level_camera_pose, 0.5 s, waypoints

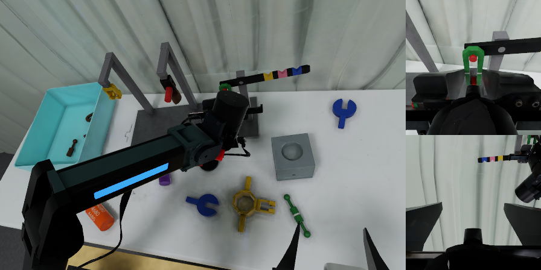R 75 441 69, 17 6 98, -98 0 17, 85. L -79 539 423, 3 47 88, 100 2 -5, 28. Camera 705, -22 84 50, 97 26 0
R519610267517506598402500517085 L480635356503547588600502495028

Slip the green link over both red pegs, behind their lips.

L480634356504547588600502495042
